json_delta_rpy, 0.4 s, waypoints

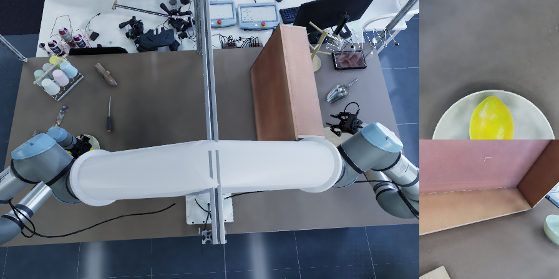R 370 -703 179, 59 54 -60, 79 -54 29, 48. L 294 688 103, 0 0 -100, -86 51 0, 87. Camera -170 -5 1633, 31 -1 -95, -6 -100 0

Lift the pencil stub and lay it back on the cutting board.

{"right": {"position": {"x": -22.1, "y": -30.3, "z": -94.8}, "rotation": {"roll": -30.7, "pitch": 3.5, "yaw": 20.9}}, "left": {"position": {"x": -0.2, "y": 0.1, "z": -0.2}, "rotation": {"roll": 0.0, "pitch": 0.0, "yaw": 0.1}, "grip": 0.98}}
